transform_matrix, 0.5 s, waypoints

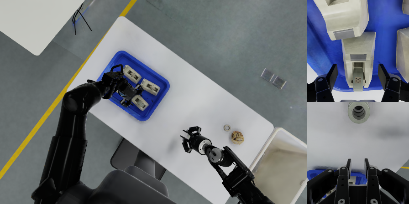R 282 -64 128, -6 42 -91, -99 -14 0, 29. L 290 254 52, -7 -35 -94, 98 -19 0, 70. Camera 306 148 1003, 3 2 -100, 56 -83 0
right matrix: 0.130 -0.990 -0.057 0.282 -0.898 -0.142 0.416 -0.064 -0.420 -0.002 -0.907 0.128; gripper: 0.029
left matrix: 0.174 0.982 -0.071 0.290 0.919 -0.188 -0.345 0.254 -0.352 -0.005 -0.936 0.052; gripper: 0.070

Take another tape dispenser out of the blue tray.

right matrix: 0.129 -0.990 -0.057 0.282 -0.898 -0.141 0.416 -0.064 -0.420 -0.002 -0.907 0.128
left matrix: 0.174 0.982 -0.068 0.293 0.922 -0.187 -0.339 0.261 -0.345 -0.003 -0.938 0.098; gripper: 0.072
